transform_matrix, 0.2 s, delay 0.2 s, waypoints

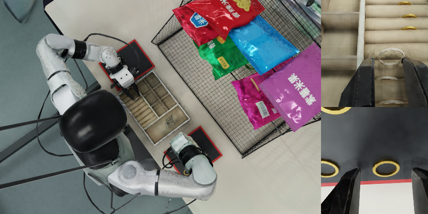R 193 -227 20, 4 -37 -93, 100 -3 6, 34. L 169 88 33, -2 -87 -50, -100 2 1, 18. Camera 74 -173 1220, 12 15 -98, 79 -61 0
right matrix: 0.047 0.998 0.044 0.193 0.927 -0.027 -0.374 -0.227 -0.372 0.059 -0.926 0.020; gripper: 0.034
left matrix: 0.000 -1.000 -0.025 0.169 -0.501 0.021 -0.865 0.088 0.865 0.012 -0.501 0.033; gripper: 0.018

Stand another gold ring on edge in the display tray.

right matrix: 0.043 0.998 0.048 0.192 0.927 -0.022 -0.374 -0.226 -0.372 0.061 -0.926 0.015; gripper: 0.035
left matrix: -0.012 -1.000 -0.029 0.167 -0.502 0.031 -0.865 0.085 0.865 0.004 -0.502 0.027; gripper: 0.013
